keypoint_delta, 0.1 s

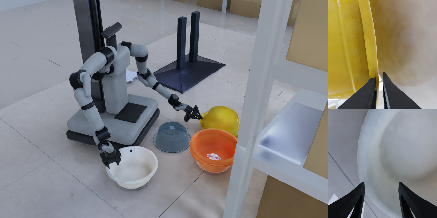R -278 1180 1176, 3 100 9, 90 -7 43, 44. L 268 1273 1741, 82 46 -33, -43 89 17, 8. Camera 1333, 0 56 83, 100 0 0

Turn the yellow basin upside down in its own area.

R495500498495500493502501499 L490515502498504502493518504
